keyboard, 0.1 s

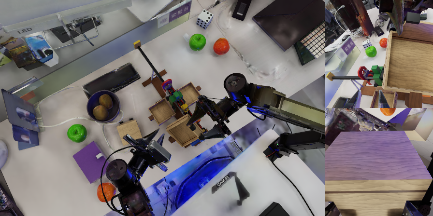R 114 737 103, -76 31 -56, 64 50 -59, 62. L -3 748 96, 52 23 82, 72 40 -57, 20. Camera 1062, 1 97 23, 100 -1 0

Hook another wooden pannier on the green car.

R> x41 L> d3
